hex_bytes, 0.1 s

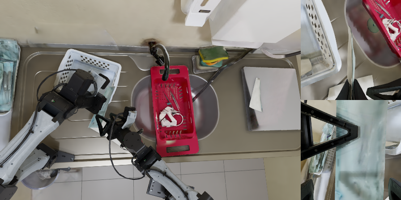R -24 822 93, -66 33 67, 59 79 19, 81. L -36 810 158, 55 81 19, 76 -40 -51, 4. Camera 979, 18 97 19, 98 -18 0

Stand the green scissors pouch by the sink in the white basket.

7ED8007D37F97957692AD8227E77D88277BE8AAFFF
